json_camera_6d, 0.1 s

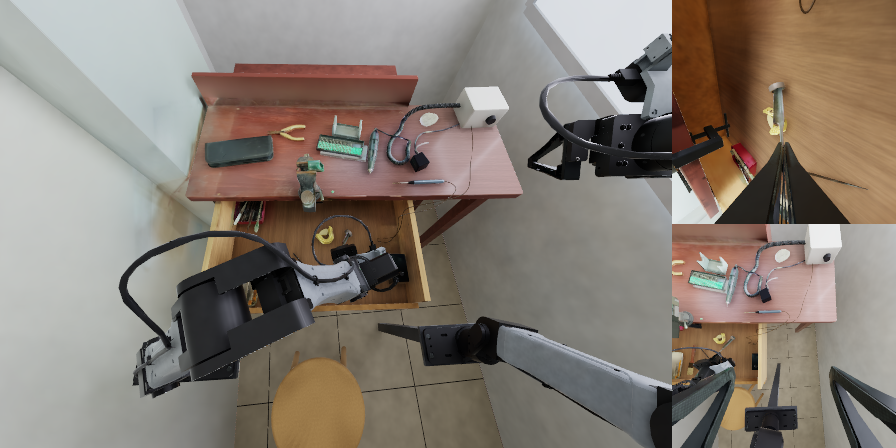R 347 -95 329, -2 -11 99, 100 -3 2, 98. L 20 84 667, -12 -29 95, 23 92 31, 4. Camera 574, 3 -39 -92
{"right": {"position": [0.347, -0.095, 0.329], "rotation": [-0.024, -0.994, -0.108, 0.999, -0.026, 0.022], "gripper": 0.098}, "left": {"position": [0.020, 0.084, 0.667], "rotation": [0.966, -0.253, 0.047, 0.227, 0.924, 0.308], "gripper": 0.004}}

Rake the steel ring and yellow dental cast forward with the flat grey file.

{"right": {"position": [0.347, -0.095, 0.329], "rotation": [-0.024, -0.994, -0.109, 0.999, -0.027, 0.022], "gripper": 0.098}, "left": {"position": [0.019, 0.084, 0.665], "rotation": [0.966, -0.254, 0.047, 0.228, 0.923, 0.311], "gripper": 0.000}}
